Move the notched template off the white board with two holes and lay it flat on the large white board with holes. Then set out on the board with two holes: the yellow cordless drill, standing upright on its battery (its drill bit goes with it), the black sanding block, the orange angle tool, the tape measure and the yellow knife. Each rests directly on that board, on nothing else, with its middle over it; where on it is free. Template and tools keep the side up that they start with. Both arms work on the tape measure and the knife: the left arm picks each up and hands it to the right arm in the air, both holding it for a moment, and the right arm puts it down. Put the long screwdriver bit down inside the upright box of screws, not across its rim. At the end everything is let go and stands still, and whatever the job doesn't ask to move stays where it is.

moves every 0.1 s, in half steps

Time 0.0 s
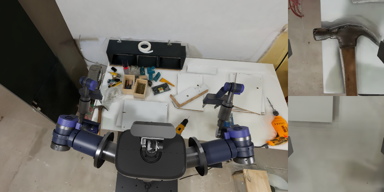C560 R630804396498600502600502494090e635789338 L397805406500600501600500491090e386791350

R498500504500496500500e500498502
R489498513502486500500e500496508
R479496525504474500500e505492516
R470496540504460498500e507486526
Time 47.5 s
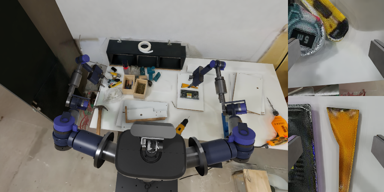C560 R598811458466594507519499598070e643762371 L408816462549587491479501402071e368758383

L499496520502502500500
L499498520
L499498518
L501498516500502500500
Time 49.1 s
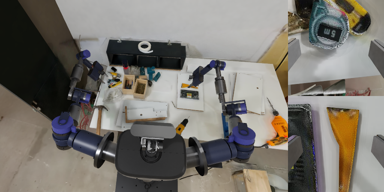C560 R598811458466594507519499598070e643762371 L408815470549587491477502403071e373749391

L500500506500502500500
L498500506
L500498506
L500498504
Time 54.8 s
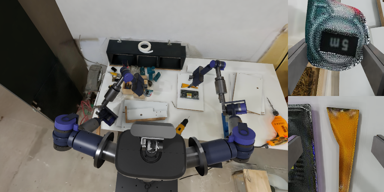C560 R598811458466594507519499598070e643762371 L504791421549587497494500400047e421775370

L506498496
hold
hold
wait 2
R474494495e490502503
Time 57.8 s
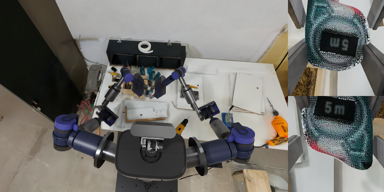C560 R511792419450586504506499600061e601772366 L504791420549587496493500400047e421775370

R498496502500500500464
R498500500500500500481
R500500500500500500488
R500500500500500500488
R500500500500500500488
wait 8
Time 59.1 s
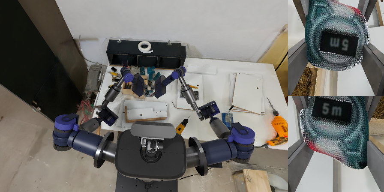C560 R511792420450586504506499600047e601772366 L504791420549587496493500400047e421775370

L500500500500498500523
L500500498500498498523
L500500498500502500511
hold
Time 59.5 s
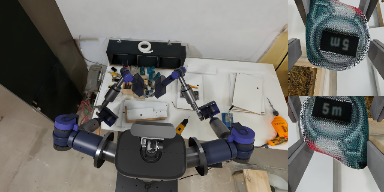C560 R511792420450587504506499600047e601772366 L503792420549587497495499400069e421776370

hold
hold
L488478501
L476456501
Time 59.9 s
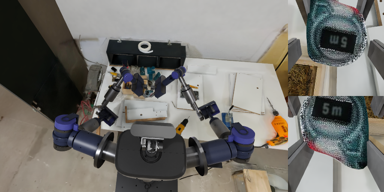C560 R511792420450587504506499600047e601772366 L502789420549587497494499400069e421775371

L466438504500500498480
L460430504500500498480
L476458503500500500493e483482525
L494488502e487492513
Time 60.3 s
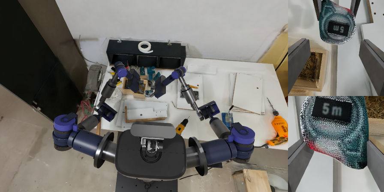C560 R511792420450587504506499600047e601772366 L496778421550587497494500400051e419771376

hold
hold
hold
R521510525498504500490e512498503
R585534590496520500490e549498509
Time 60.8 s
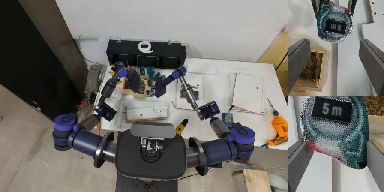C560 R514794424450586504509501600047e604772366 L496778421549587497494500400050e419771376

R675562665494542500490e595496513
R766582708496556500490e633490513
R679550625498536500490e586494505
R712548615500540500490e592488499
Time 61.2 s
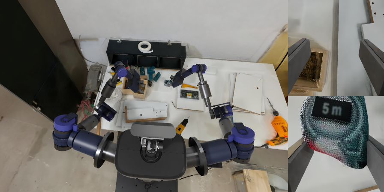C560 R557807457453586518540503592047e625770368 L496778421549587497494500400050e419771376

R814562643502554500490e628478495
R735542593500540498490e592482495
R707526557502532498490e576480492
R741526557504536498490e585476487
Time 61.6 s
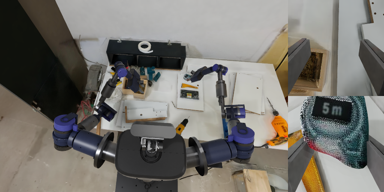C560 R609815477461586532565501576047e643766367 L496778421549587497494500400050e419771376

R706518539502532496490e571478488
R577504512502512498490e528492494
R512500501
hold
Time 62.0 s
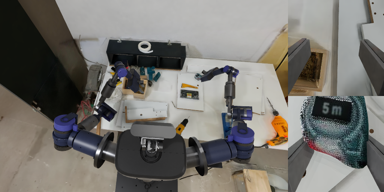C560 R627818479466587536572500569047e651764365 L496778421549587497494500400050e419771376

hold
hold
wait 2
R500512500
R500524500
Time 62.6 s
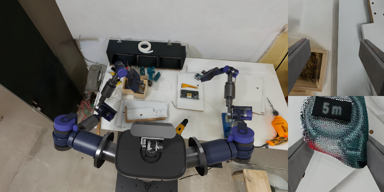C560 R627818480466587537572499570047e651765365 L496778421549587497494500400050e419771376

R500528500
R500524500
R500516500
R500512500
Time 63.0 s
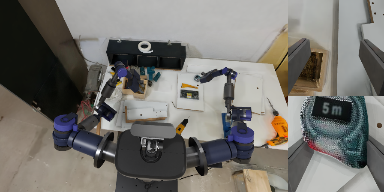C560 R627824479466587536572499569047e650766365 L496778421549587497494500400050e419771376

R500506500500500500524
R498502500500500500524
R500500498500500500511
hold
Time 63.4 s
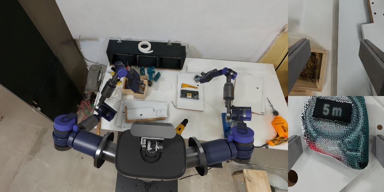C560 R627824480466587536572499570070e650766365 L496778421549587497494500400050e419771376

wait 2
R500480500
R500460500
R481438491500500500480
R463422482500500500480
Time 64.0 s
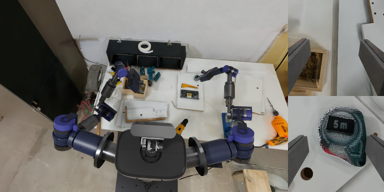C560 R624814478465587536572500569055e651765365 L496778421549587497494500400050e419771376

R475452487500500500493
R494488496
hold
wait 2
L493500512502496500500e498502498
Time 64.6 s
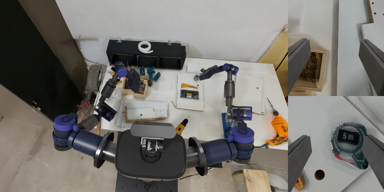C560 R621809478465586537572499570051e651765365 L496778421549587497494500400050e418771376

L466502546502488498500e494504498
L431506586502480496500e488504501
L394514616504472498500e484506501
L359528628502464498500e482508501
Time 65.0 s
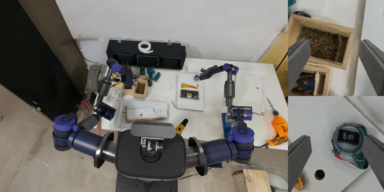C560 R621809478465586537572499570051e651765365 L478781440551586507511501401050e416772376

L332546621498460498500e480508499
L317562602494462500500e482508499
L314576574490464503500e484506501
L324586546486468503500e486506499
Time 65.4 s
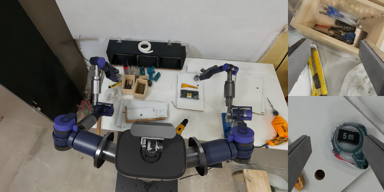C560 R621809478465586537572499570051e651765365 L441795460547587516537497407050e412774376

L347588520486474503500e488506499
L378578501486480501500e490506499
L411562491488486501500e494504500
L450536493494492500500e496502500
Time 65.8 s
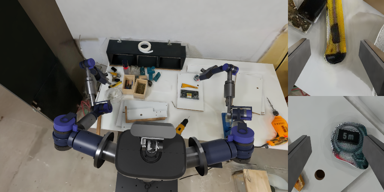C560 R621809478465586537572499570051e651765365 L417810460544589514549490413050e410775375

L482514497e498500500
hold
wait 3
L512526503e506506492
L536572506500496498500e518522471
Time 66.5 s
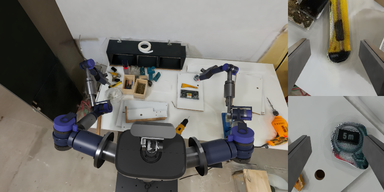C560 R621809478465586537572499570051e651765365 L418814462544589515550490414050e411776374

L540580502500494498500e520526467
L522544497e511514479
L506510498
hold
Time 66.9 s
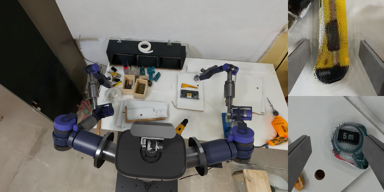C560 R621809478465586537572499570051e651765365 L422823460544589515551489415050e413779370

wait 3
L498506502
L496510504
L502514504
L506516504
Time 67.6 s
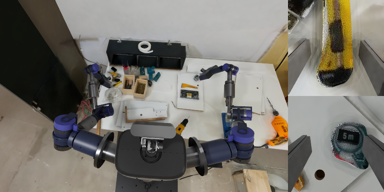C560 R621809478465586537572499570051e651765365 L422825462544589515552489415050e413779370

L506514504
L506510502
L504504500500500500465
L500500500500500500465
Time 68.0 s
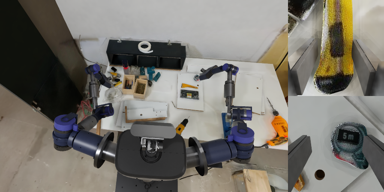C560 R621809478465586537572499570051e651765365 L423826462544588515552489415034e413779370

L498500500500500502481
L500502500500500500481
L500502500500500500481
L500484500
L500470500
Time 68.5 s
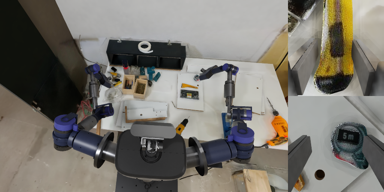C560 R621809478465586537572499570051e651765365 L423825462544589515552489415034e413779370

L485446483
L468428466
L462424460
L462426458
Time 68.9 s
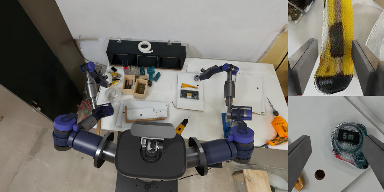C560 R621809478465586537572499570051e651765365 L416811455543589515552489415034e413778371

L462424458
L462424460
L462424460
L462422460
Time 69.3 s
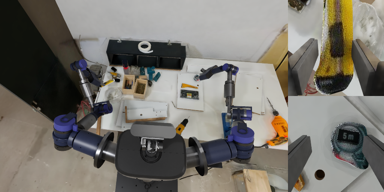C560 R621809478465586537572499570051e651765365 L408795446543589515552489415034e411776374

L479454479
L494488496
hold
hold
L508498504e502500500
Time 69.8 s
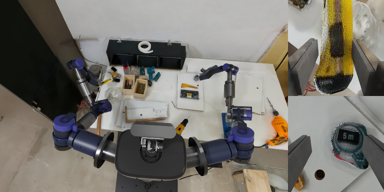C560 R621809478465586537572499570051e651765365 L406790444543589515552489415034e410774376

L531492512504506502490e504500500
L563486521508514506490e508500498
L597482525510518505490e512500495
L627482521510524505490e514500495
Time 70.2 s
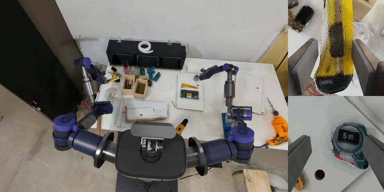C560 R621809478465586537572499570051e651765365 L422787449542589517543496410034e412774376

L655482510510528505490e518500495
L678488492510532503490e520500493
L691496472508534502490e524500491
L694506449504534502490e526500491
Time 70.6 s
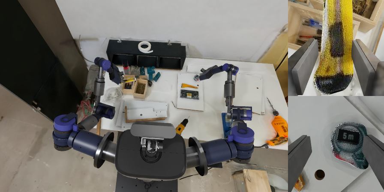C560 R621809478465586537572499570051e651765365 L460785446543589513522503402034e416774374

L688514428502534502490e526498491
L672520415498532500490e526500491
L647524410496528500490e524498491
L618524414494522500490e520500491
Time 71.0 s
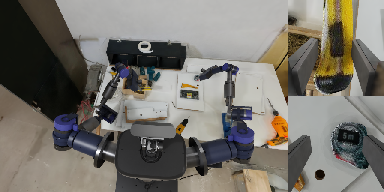C560 R621809478465586537572499570051e651765365 L494789429545589502500502400034e421774373

L584520429494516500490e516500493
L548512457498510500490e508500496
L519506485e502500498
L504502498
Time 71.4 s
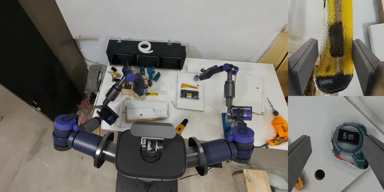C560 R621809478465586537572499570051e650765365 L503791421544590497494500400034e423774372

hold
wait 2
R444484493500490502500e484500507
R302442465500468506500e445500525
R152396405500442506500e400496543
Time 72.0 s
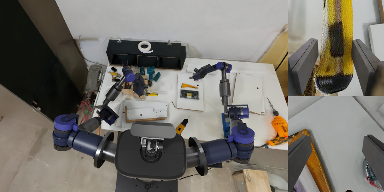C560 R594802471458586530560502580051e644765368 L503791421545589497494500400034e423774372

R264428425500458502500e430496530
R257426371500450498500e418488532
R328448397498464498500e443492521
R295434343502448496500e419484526
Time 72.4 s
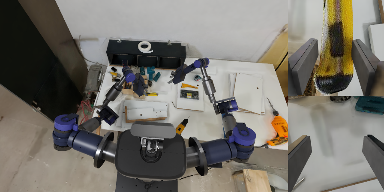C560 R547787447451586514531502595051e628763374 L503791421545589497494500400034e423774372

R292438287501440486500e407480527
R340452318503450488500e421480520
R446484429502480494500e470490508
R491498488
